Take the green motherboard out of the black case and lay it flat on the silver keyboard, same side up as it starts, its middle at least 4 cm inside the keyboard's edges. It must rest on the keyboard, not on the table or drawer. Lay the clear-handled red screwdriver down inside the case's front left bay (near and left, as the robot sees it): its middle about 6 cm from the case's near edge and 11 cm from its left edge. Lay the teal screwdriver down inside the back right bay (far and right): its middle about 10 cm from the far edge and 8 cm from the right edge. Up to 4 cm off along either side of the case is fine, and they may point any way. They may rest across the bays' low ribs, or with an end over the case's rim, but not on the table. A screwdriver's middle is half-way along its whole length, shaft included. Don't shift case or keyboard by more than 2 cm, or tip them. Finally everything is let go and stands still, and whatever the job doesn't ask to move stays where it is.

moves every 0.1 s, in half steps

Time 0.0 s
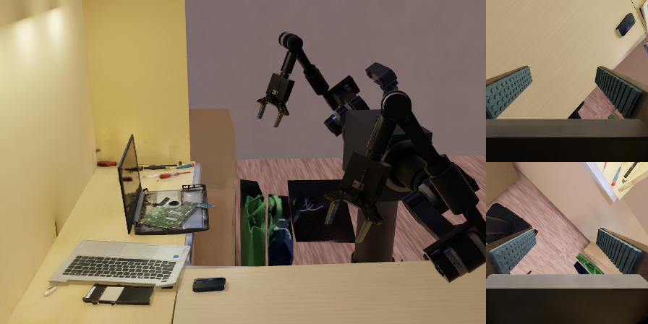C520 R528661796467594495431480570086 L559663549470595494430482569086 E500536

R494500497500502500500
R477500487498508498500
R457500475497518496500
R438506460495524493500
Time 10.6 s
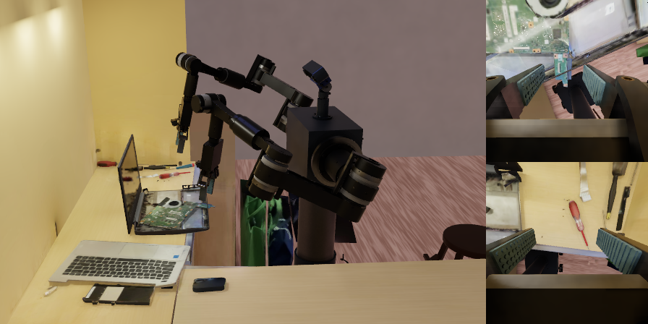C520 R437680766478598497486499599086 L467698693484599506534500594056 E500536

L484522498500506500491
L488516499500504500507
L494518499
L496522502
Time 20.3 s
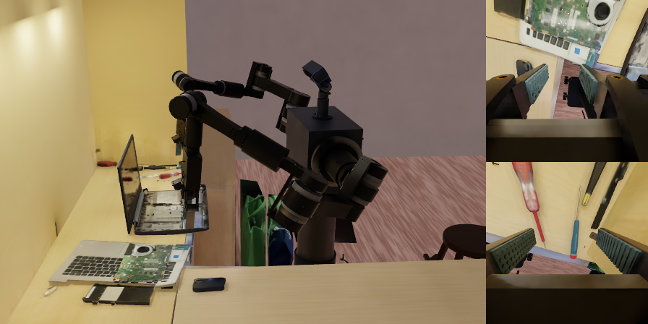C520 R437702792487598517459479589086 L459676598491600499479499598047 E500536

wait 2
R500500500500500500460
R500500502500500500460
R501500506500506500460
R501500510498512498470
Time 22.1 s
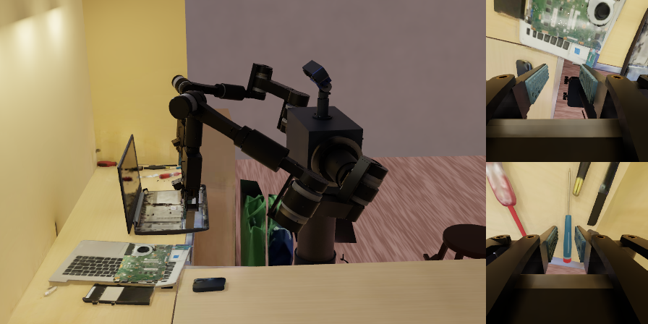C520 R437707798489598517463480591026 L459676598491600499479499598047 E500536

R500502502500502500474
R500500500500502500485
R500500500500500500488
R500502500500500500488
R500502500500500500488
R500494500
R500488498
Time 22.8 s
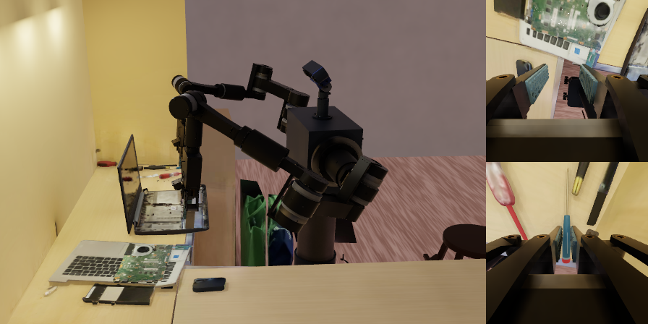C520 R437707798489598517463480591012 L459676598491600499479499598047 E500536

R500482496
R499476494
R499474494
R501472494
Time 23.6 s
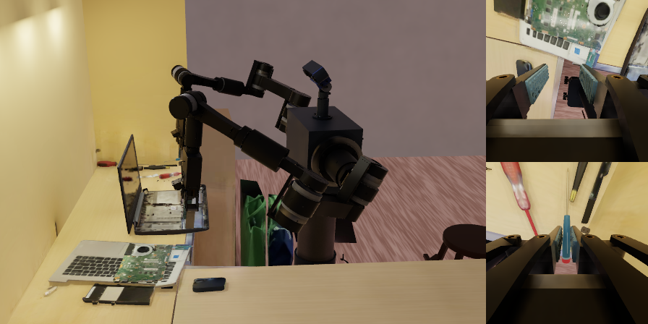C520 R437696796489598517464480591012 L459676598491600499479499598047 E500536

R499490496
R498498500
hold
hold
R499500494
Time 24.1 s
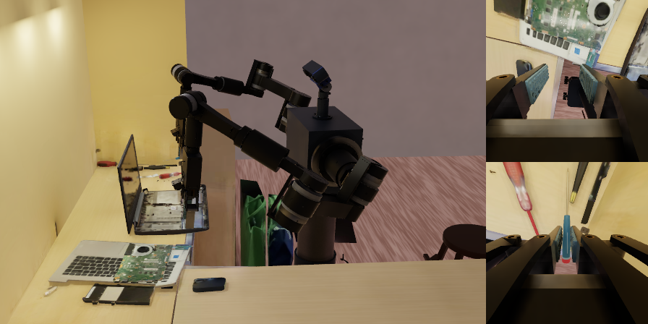C520 R437695796489598517463480591012 L459676598491600499479499598047 E500536

R491498477
R480496453498500500490
R472494428496502500490
R469492408494502499490
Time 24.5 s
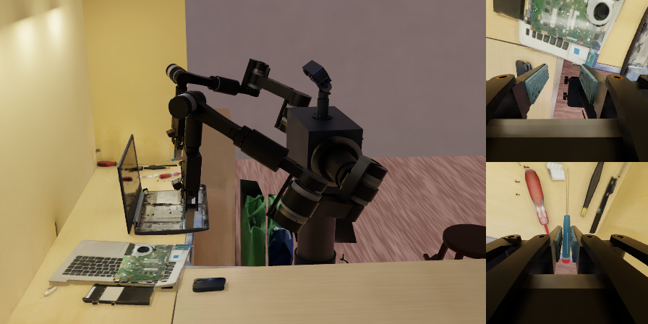C520 R433694785489598515465482592012 L459676598491600499480499598047 E500536

R471492390494502499490
R477494372494502499490
R484498361494500499490
R491500356494502497490
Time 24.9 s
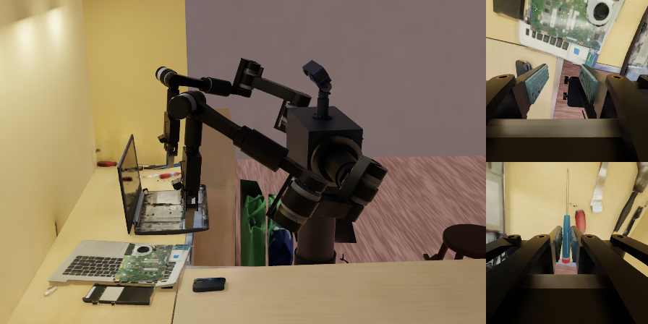C520 R428692758490599510467487593012 L459676598491600499480499598047 E500536

R501502353494502497490
R513506361494502497490
R522508368494500497490
R524508384494502497490
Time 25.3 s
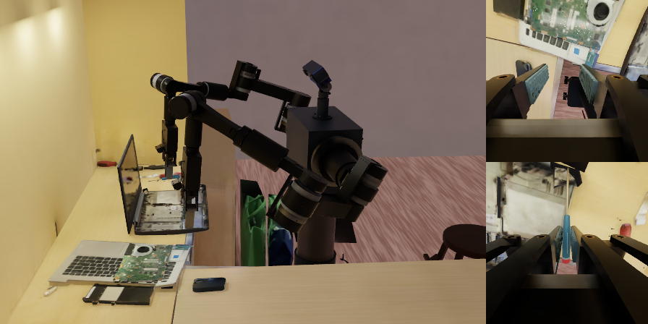C520 R431693729492600506468492594012 L459676598491600499480499598047 E500536

R526510404
R522508430498500498490
R515506457
R506502485
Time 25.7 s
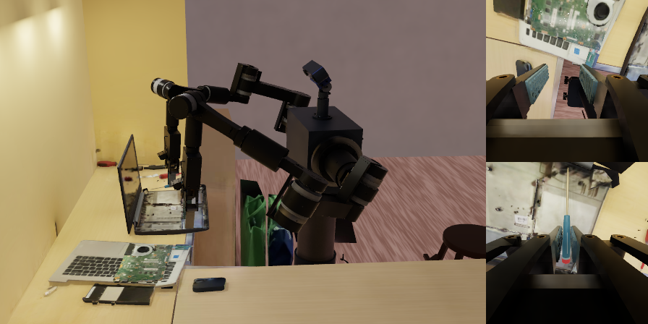C520 R435695716494600505468493595012 L459676598491600499480499598047 E500536

hold
hold
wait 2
R500514500
R500526500
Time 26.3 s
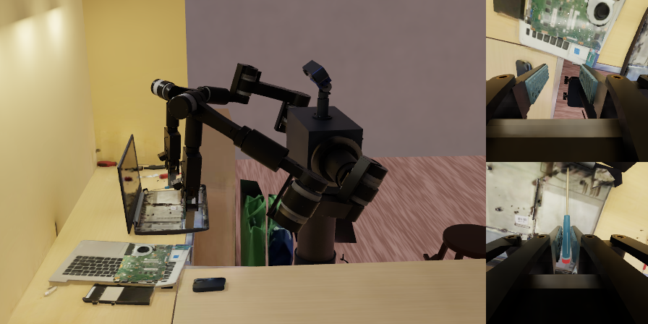C520 R435696716494600505468494595012 L459676598491600499480499598047 E500536

R500528500
R500528500
R500524500
R500518500
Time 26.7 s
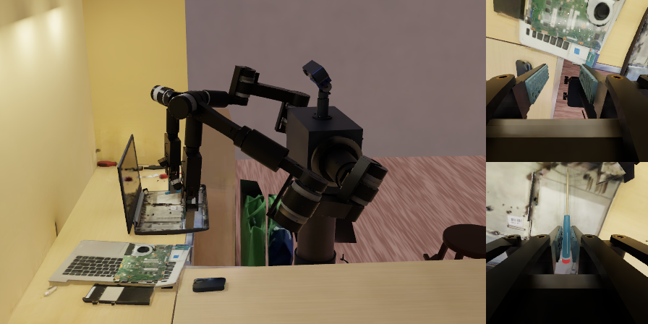C520 R435702715494600505468494595012 L459676598491600499480499598047 E500536

R500516500
R500514500
R500510500
R500504500500500500525
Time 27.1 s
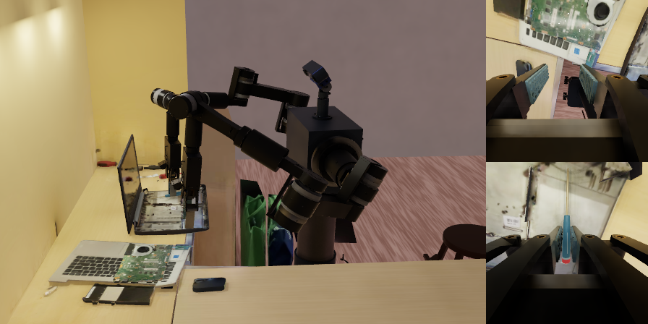C520 R435704715494600505468494595013 L459676598491600499480499598047 E500536

R500500502500500500525
R500502500500500500522
R500502500500500500506
hold
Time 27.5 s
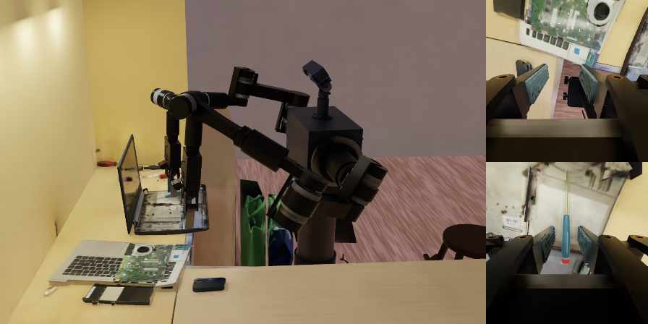C520 R435704715494600505468494595035 L459676598491600499480499598047 E500536

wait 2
R500488500
R500476500
R500474500
R500474500
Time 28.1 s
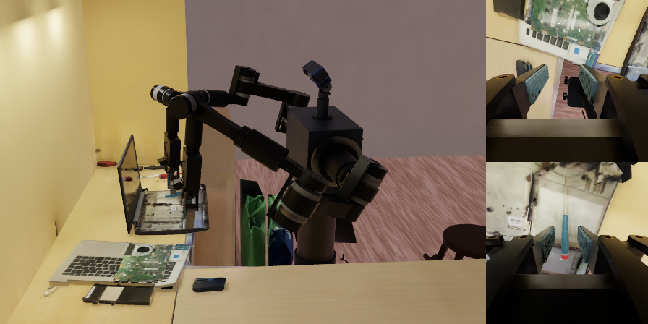C520 R434700716494600505469494595035 L459676598491600499480499598047 E500536

R500472500
R500472500
R500472498
R500484498
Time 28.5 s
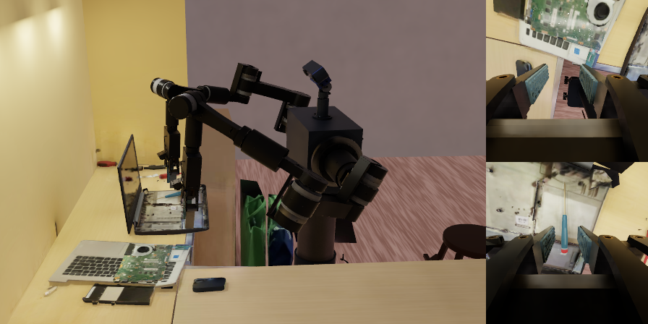C520 R434694716494600505469494595035 L459676598491600499480499598047 E500536

hold
hold
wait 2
R498500504
R488500517498498502500
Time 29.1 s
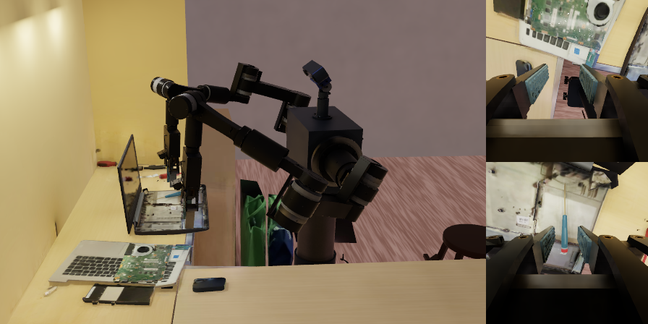C520 R434694716494600504468494595035 L459676598491600499480499598047 E500536

R478500534496496503500
R470500551494496503500
R464500564493496505500
R463500576491494507500
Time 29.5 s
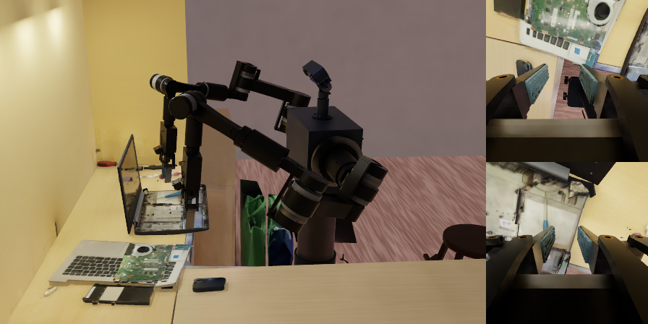C520 R427693727490599499464497593035 L459676598491600499479499598047 E500536

R467500587491492507500
R470502599491492509500
R480504600491492511500
R490506601491492511500
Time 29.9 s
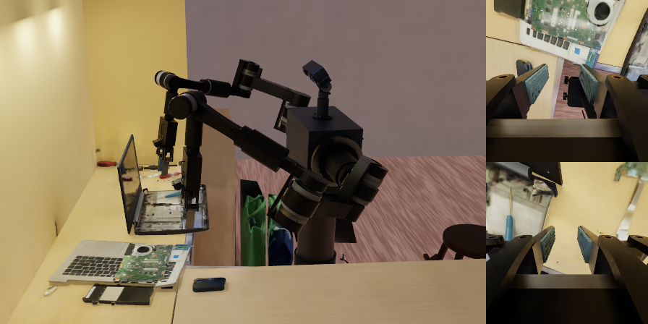C520 R422694747483598492457500590035 L459676598491600499479499598047 E500536

R498508597491492511500
R505510593493494511500
R512512584493494511500
R519512573493494511500
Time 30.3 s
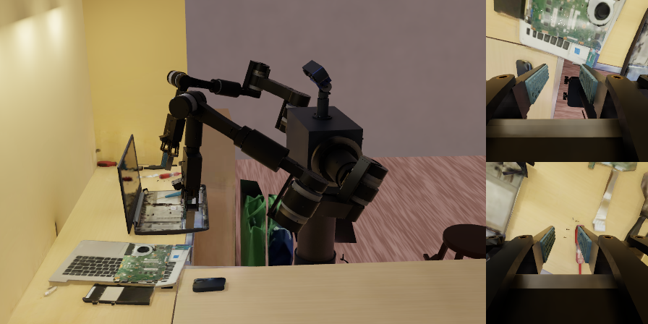C520 R424696764475596485450501587035 L459676598491600499479499598047 E500536

R522510565495496509500
R524508553497496510500
R521506539497498508500
R515506526497498506500
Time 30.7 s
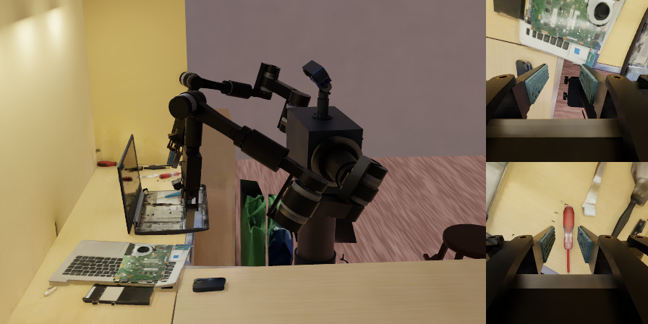C520 R429697774470594481447500585035 L459676598491600499480499598047 E500536

R508504515
R503502506
hold
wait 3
R498512498500500500507
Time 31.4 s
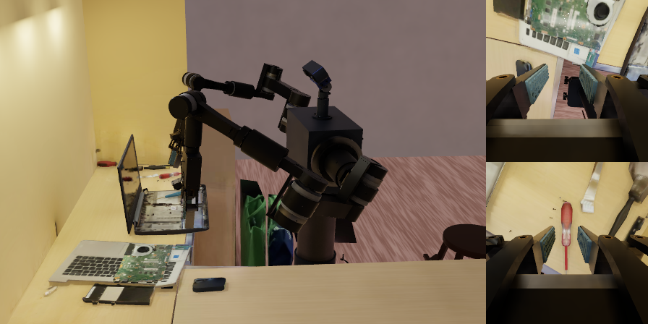C520 R430698775469593481447500585036 L459676598491600499480499598047 E500536

R495524495500502500507
R493528495500502500505
R493528495500502500500
R495526495
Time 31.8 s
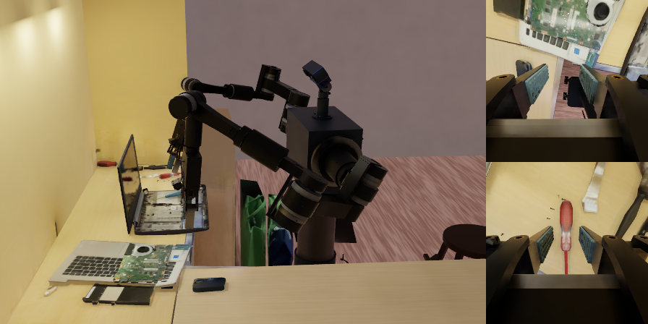C520 R428703774469593481448500585040 L459676598491600499480499598047 E500536

R495522495
R494518497
R498512498
R498508498
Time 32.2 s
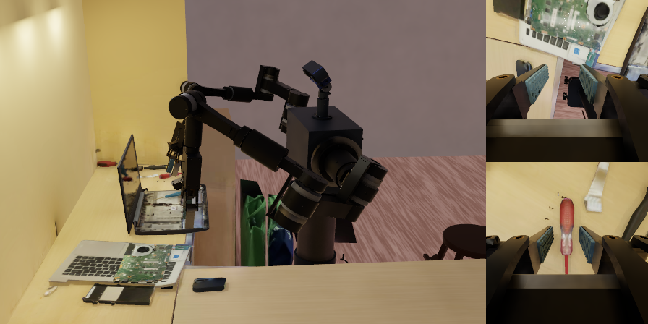C520 R428707774469593481448500585040 L459676598491600499480499598047 E500536

R498504500500502500460
R500502500500502500460
R500502500500500500472
R500500500500500500482
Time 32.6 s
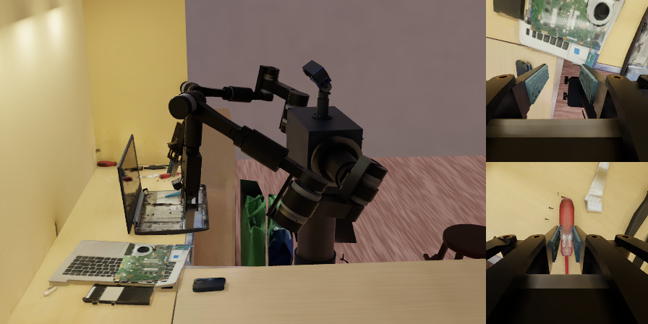C520 R427707773469593481448500586019 L459676598491600499480499598047 E500536

R500500500500500500482
R500500500500500500482
R500494500
R500490500
R500482500
R500474500
R500472500
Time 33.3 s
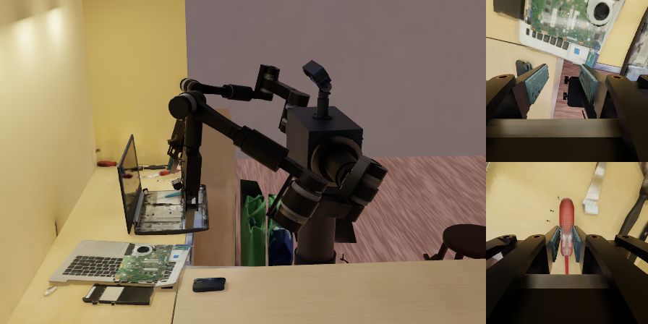C520 R427703774469593482449500586019 L459676598491600499480499598047 E500536

R500472500
R500472500
R500472500
R500472500
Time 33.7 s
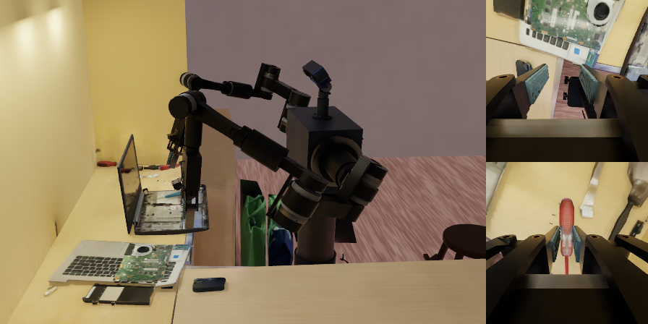C520 R427697774469593482449500586019 L459676598491600499480499598047 E500536

R498480500
R500492498
R500498498
hold
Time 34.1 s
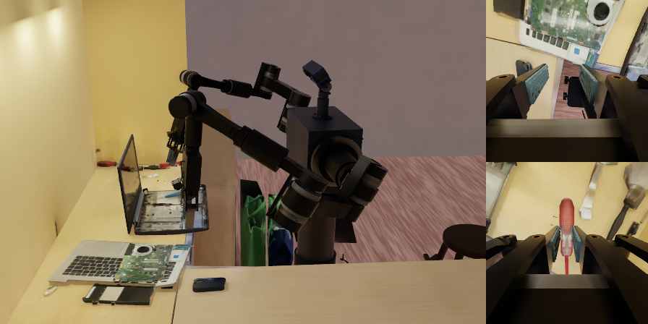C520 R427695774469593482449500586019 L459676598491600499480499598047 E500536

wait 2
R500500496500498500490
R497498477500492498490
R492496453500484498490
R490496428502476500490
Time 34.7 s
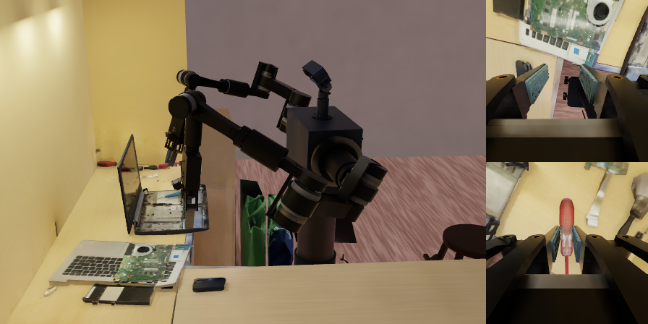C520 R426694767471593479442500581019 L459676598491600499480499598047 E500536

R491496406502470500490
R495496387502464498490
R501498369502460498490
R509500356502456498490
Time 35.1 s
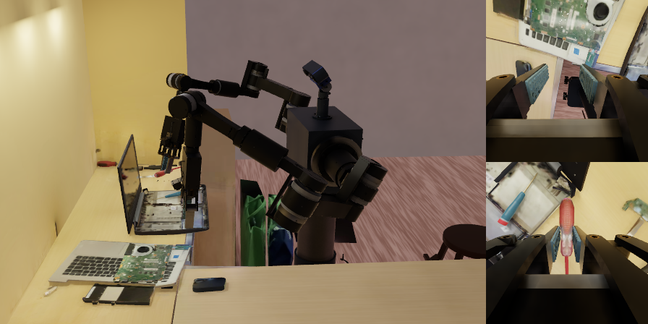C520 R425693742478594474421499562019 L459676598491600499480499598047 E500536

R521502341502454500490
R534504335500454500490
R550506333500452498490
R558508338500454498490
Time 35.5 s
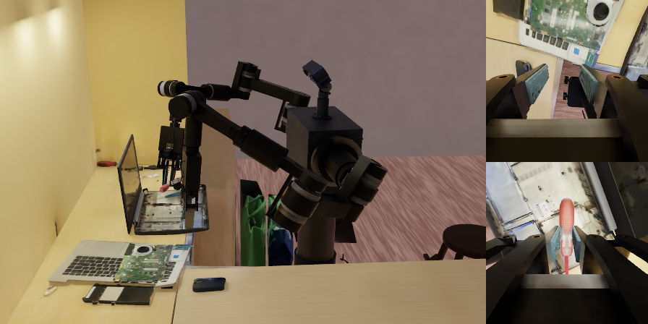C520 R431693712487594469406499535019 L459676598491600499480499598047 E500536

R567510347498456500490
R573512360498460500490
R573512374498464498490
R572510390498468498490
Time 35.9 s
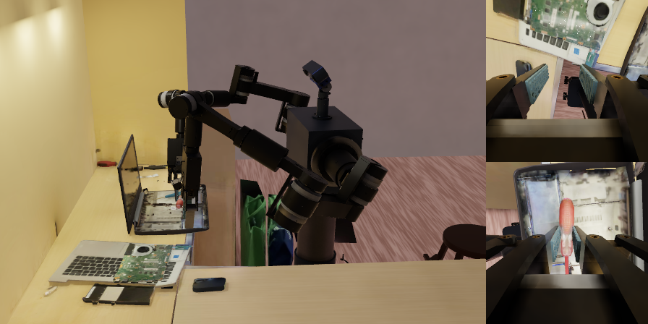C520 R446696682498594465400500504019 L459676598491600499480499598047 E500536

R563510413498474500490
R548508439498480500490
R528504465498488500490
R512502485
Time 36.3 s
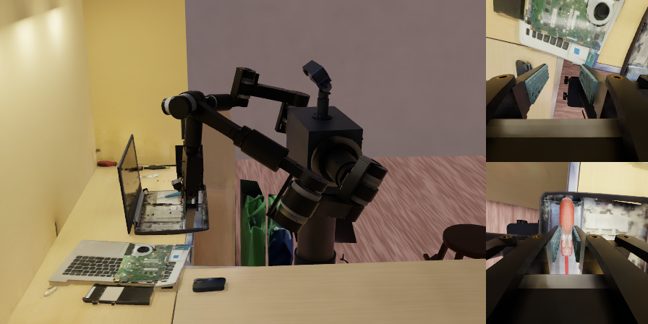C520 R456697668504593464401500489019 L459676598491600499480499598047 E500536

R502502496
hold
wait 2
R500512500
R500524500
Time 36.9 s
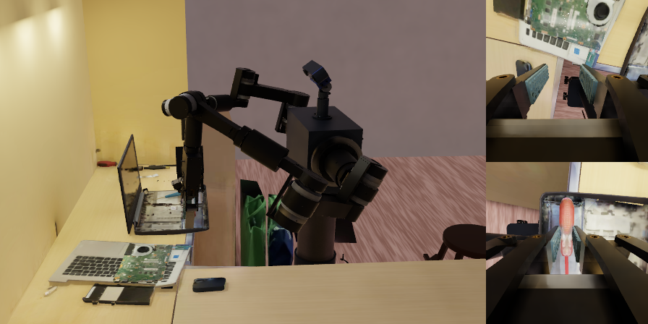C520 R457699667504593464401500489019 L459676598491600499480499598047 E500536

R502530500
R500530502
R500518500
R500512500
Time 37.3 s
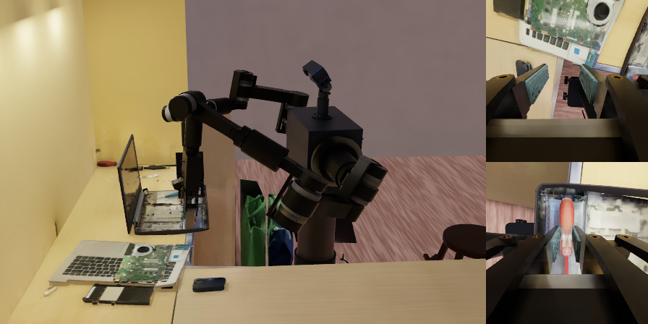C520 R457703667504593464401500488019 L459676598491600499480499598047 E500536

R500516500
R500514500
R500508500
R500504502500502500516
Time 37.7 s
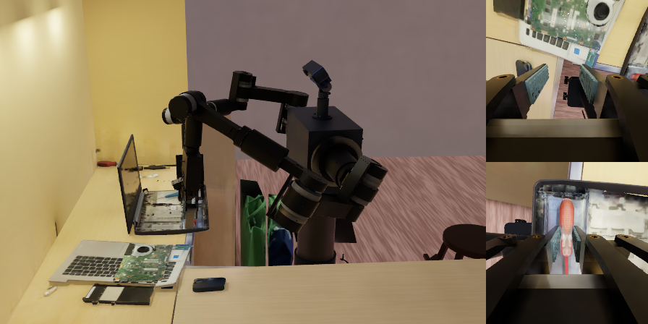C520 R457705667504593464401500488019 L459676598491600499480499598047 E500536

R500502502500502500516
R500502500500500500515
R500502500502500500506
hold
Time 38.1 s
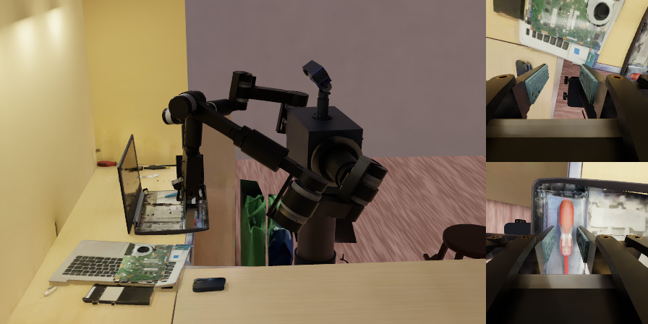C520 R457706667504593464401500489032 L459676598491600499480499598047 E500536

hold
hold
R500488500
R500476500
R500472500
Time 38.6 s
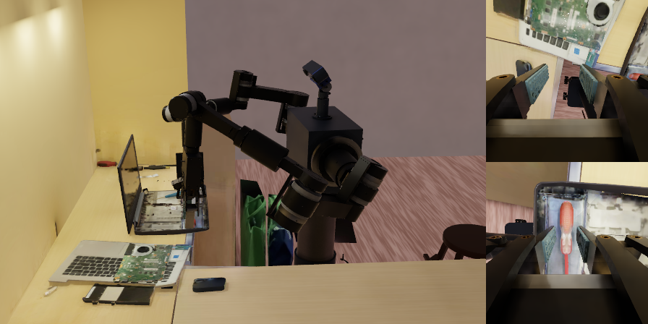C520 R457703667504593465401500489032 L459676598491600499480499598047 E500536

R500472500
R498474500
R500474500
R500472500
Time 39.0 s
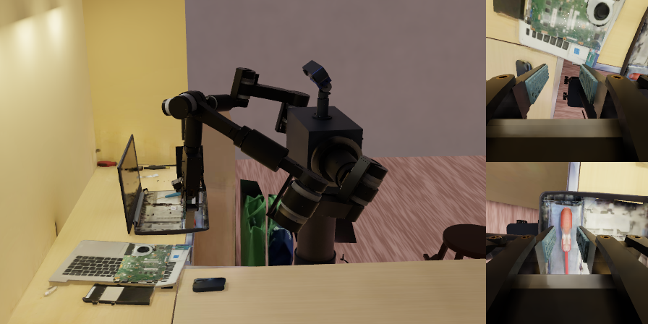C520 R456697667504593465401500489032 L459676598491600499480499598047 E500536

R500484500
hold
hold
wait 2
R500468520500506500500
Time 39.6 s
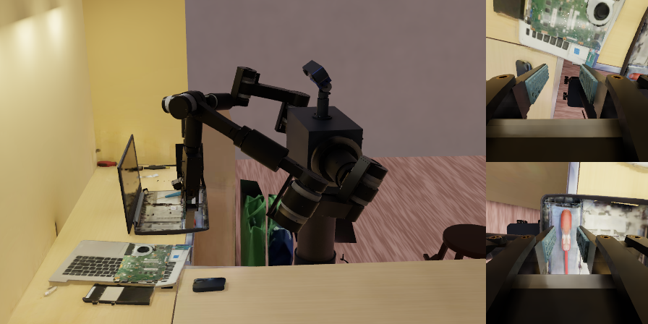C520 R456696667504593465401500489032 L459676598491600499480499598047 E500536

R506398571500520500500
R521352607500528500500
R521378591498522502500
R509446541498510502500
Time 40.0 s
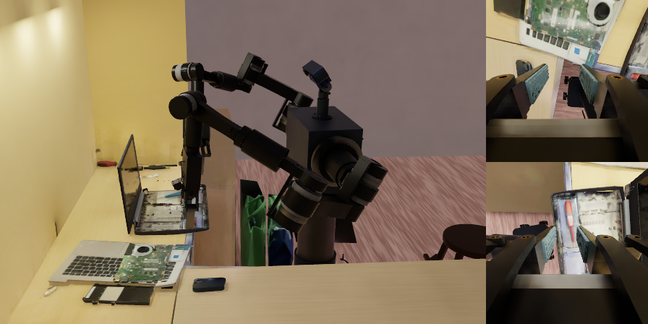C520 R460671685498593464400500506032 L459676598491600499480499598047 E500536

R499488510
hold
hold
hold
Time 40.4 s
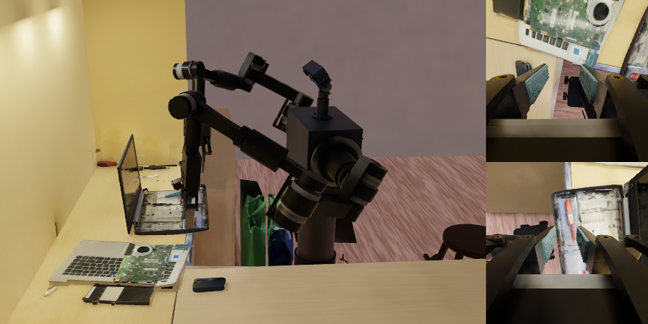C520 R461671686498593464400500506032 L459676598491600499480499598047 E500536

hold
hold
hold
hold
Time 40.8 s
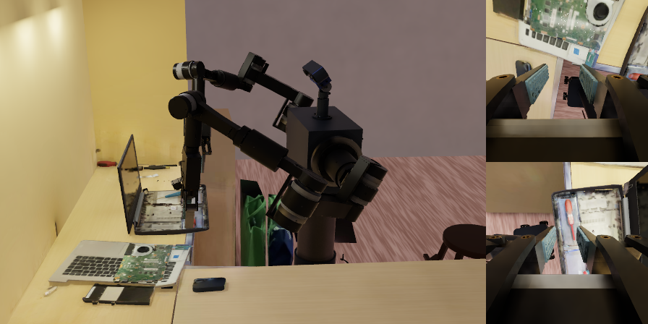C520 R461671686498593464400500506032 L459676598491600499480499598047 E500536

hold
hold
hold
hold
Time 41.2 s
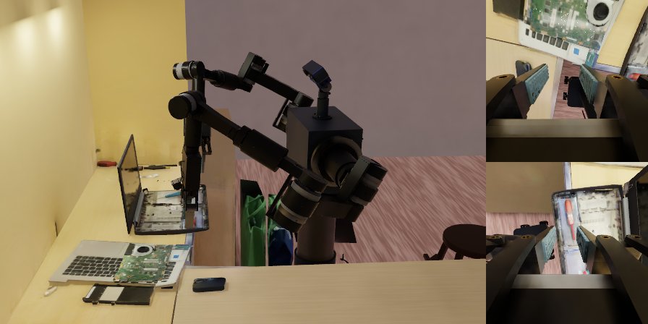C520 R461671686498593464400500506032 L459676598491600499480499598047 E500536

done
